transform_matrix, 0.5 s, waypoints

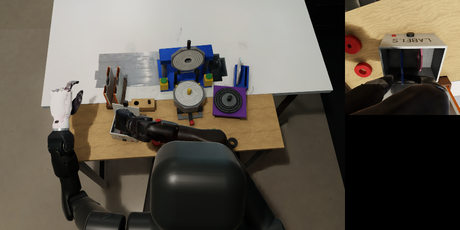R 401 228 88, 25 -4 -97, 15 99 -1, 2, tips -19 92 178, -20 118 188, -27 87 128, -44 92 126, -64 97 121. L 479 395 241, 83 -35 -44, 54 25 80, 29, tips -2 101 164, -4 155 169, 13 111 115, 30 104 112, 46 110 111. Camera -16 42 1180, 40 1 -92, 5 -100 1
right matrix: -0.958 0.148 0.247 0.401 0.142 0.989 -0.045 0.228 -0.251 -0.008 -0.968 0.088; gripper: 0.002; thumb: -0.019 0.092 0.178; index: -0.020 0.118 0.188; middle: -0.027 0.087 0.128; ring: -0.044 0.092 0.126; little: -0.064 0.097 0.121
left matrix: 0.172 0.537 0.826 0.479 0.901 0.254 -0.352 0.395 -0.399 0.805 -0.440 0.241; gripper: 0.029; thumb: -0.002 0.101 0.164; index: -0.004 0.155 0.169; middle: 0.013 0.111 0.115; ring: 0.030 0.104 0.112; little: 0.046 0.110 0.111

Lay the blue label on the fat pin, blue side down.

right matrix: -0.955 0.142 0.260 0.402 0.138 0.990 -0.035 0.230 -0.262 0.003 -0.965 0.139; gripper: 0.000; thumb: -0.019 0.092 0.179
left matrix: 0.171 0.537 0.826 0.479 0.901 0.255 -0.352 0.395 -0.399 0.804 -0.440 0.241; gripper: 0.034; index: -0.004 0.154 0.169
